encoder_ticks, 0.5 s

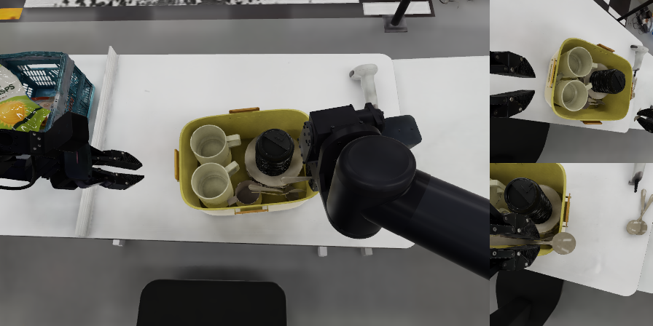R joints -51 -78 69 -135 -170 -47 -72, 340 -315 213, 4 1 -100, -99 -16 -4, 7. L joints -60 59 -72 -130 58 58 -14, 357 64 220, 13 -55 -82, -97 -24 1, 21. Camera 141 -202 845, 35 5 -94, -1 -100 -5
1470,1161,2830,512,116,1510,1226,7,1363,2716,1233,566,2703,2704,1890,21

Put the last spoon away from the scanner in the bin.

1506,1361,2778,517,217,1245,1105,0,1402,2979,1271,535,2671,2592,1781,21
